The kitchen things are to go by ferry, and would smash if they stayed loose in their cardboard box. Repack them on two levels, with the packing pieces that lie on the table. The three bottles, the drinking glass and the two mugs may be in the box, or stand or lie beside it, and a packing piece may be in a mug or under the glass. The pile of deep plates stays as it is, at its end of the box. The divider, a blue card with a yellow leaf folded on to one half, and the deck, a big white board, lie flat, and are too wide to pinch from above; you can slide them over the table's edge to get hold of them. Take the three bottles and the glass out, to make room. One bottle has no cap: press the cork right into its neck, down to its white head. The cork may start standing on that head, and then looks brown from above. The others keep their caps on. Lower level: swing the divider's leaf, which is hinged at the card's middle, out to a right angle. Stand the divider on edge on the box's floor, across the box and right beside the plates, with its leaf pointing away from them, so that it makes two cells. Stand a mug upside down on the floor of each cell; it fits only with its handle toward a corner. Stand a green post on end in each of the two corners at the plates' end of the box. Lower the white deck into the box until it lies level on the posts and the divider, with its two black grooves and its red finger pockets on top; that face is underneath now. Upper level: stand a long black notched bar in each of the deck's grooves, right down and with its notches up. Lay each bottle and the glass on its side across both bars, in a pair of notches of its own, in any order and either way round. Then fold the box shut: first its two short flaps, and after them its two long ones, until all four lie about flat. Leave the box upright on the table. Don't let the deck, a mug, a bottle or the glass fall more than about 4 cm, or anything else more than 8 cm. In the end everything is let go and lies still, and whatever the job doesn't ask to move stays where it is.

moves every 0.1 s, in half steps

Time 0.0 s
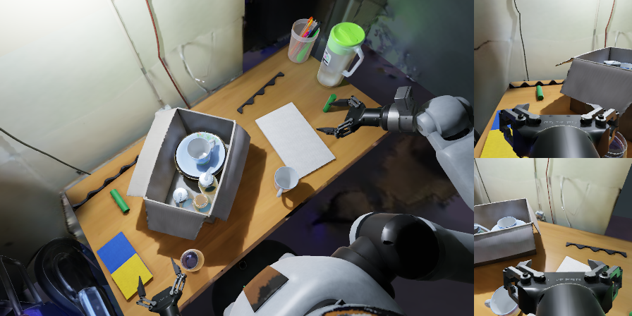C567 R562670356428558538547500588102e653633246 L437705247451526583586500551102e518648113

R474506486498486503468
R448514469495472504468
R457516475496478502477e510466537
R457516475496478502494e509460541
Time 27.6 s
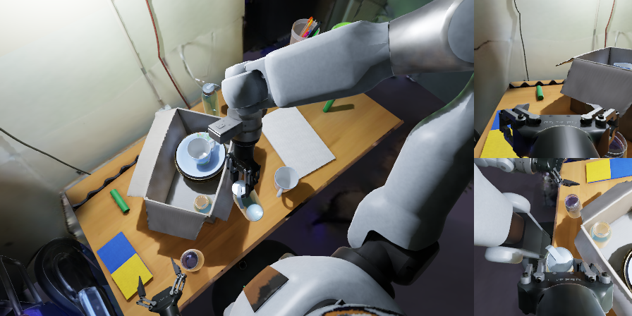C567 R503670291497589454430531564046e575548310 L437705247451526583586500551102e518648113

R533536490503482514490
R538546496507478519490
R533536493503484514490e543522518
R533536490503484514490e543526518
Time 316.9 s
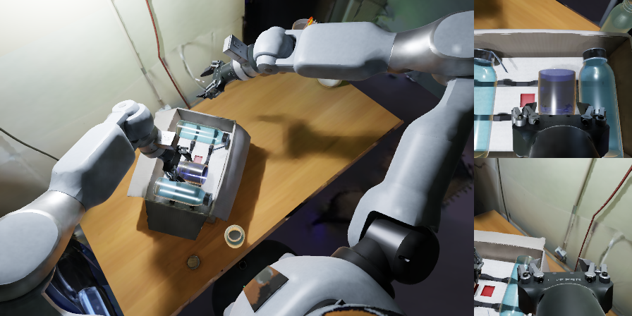C567 R464665380428567520513485598072e597581331 L458705320532595493475501403076e421595244

L501454498
L501408498
L500384507
L501390503
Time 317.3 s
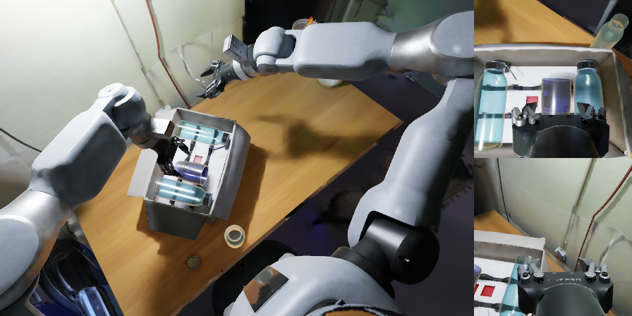C567 R464665380428567520513485598072e597581331 L458687319532595493475501403076e421588242

L500438500
L498480503
L499504497
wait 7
L498508470503504502490
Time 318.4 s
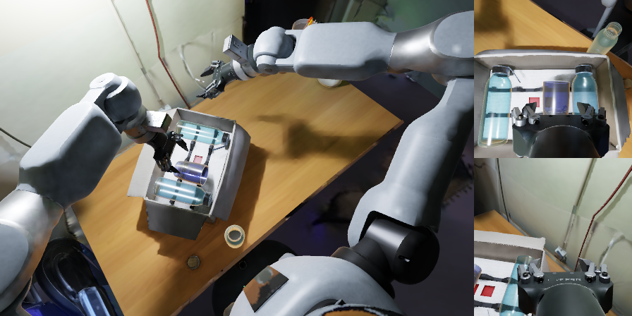C567 R464665380428567520513485598072e597581331 L458682319531595494475502403075e421584239

L496516443507508504490
L498518430507510504493
L503516428505508503500
L501514425503506502500
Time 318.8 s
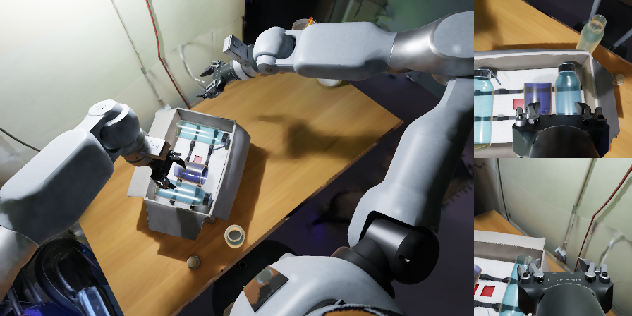C567 R464665380428567520513485598072e597581331 L456686306528596497471505405067e415581228

L501512427503506502500
L501508427502506504500e486474444
L500506426501504506500e489474443
L496504429501502506500
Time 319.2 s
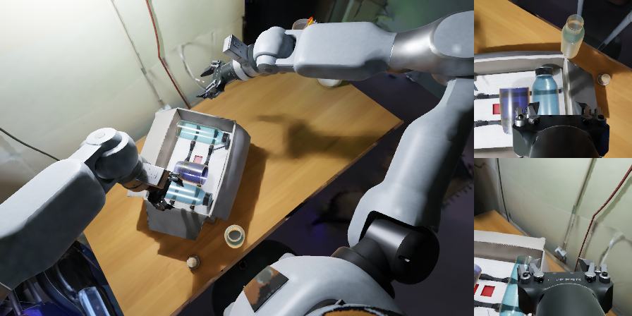C567 R464665380428567520513485598072e597581331 L455688291525597498468506405067e411577216

L499506428
L500504426500502504500
L500504429
L503512433501502506500
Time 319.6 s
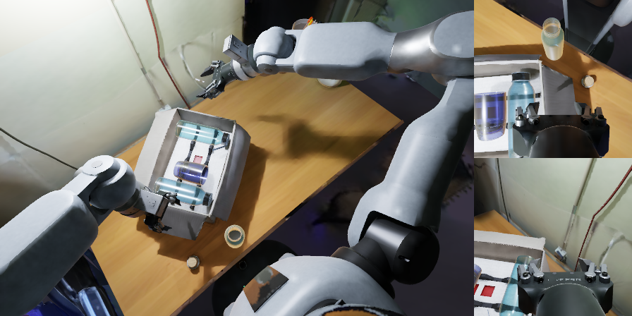C567 R464665380428567520513485598072e597581331 L454689277522597498468505405067e408575205

L501522432502502508500
L505524432500502507500
L508534439498502506500
L509544444500502507500
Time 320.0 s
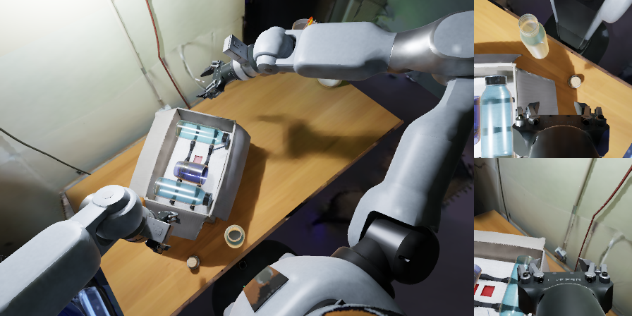C567 R464665380428567520513485598072e597581331 L454695265516599498468503405067e407575198

L510546447500502507500
L514552452500504507500
L516560460500504507500
L518560461500502507500
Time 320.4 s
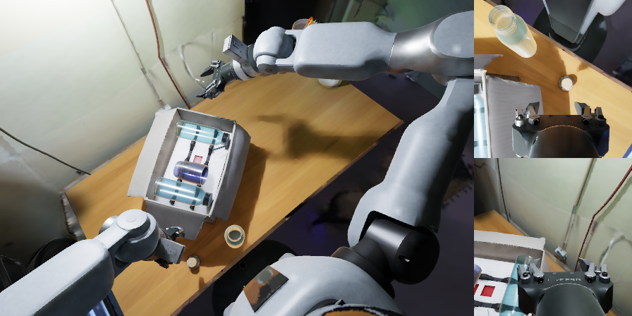C567 R464665380428567520513485598072e597581331 L456707256510599499467502406067e406578199

L516560468500502507500
L518562471500504507500
L517558473501504506500
L512536481
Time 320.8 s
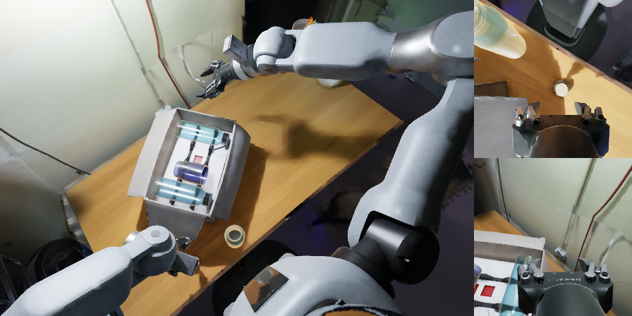C567 R464665380428567520513485598072e597581331 L459719251505600499465501406067e405583207

L510528485501502503500
L505530492501502506500
L510530485
L506524490501502503500
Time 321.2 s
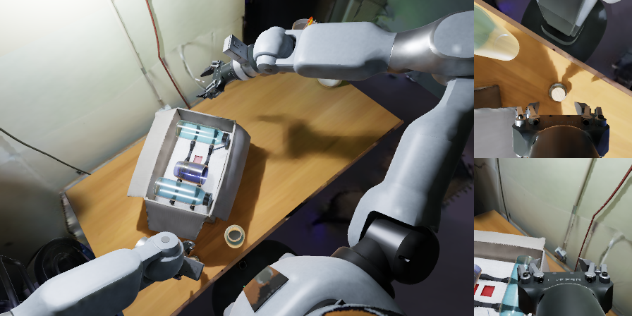C567 R464665380428567520513485598072e597581331 L460724248503600499465500406067e405586212

L504518493
L506514494
L505514496501500503500
L503514495e508502521
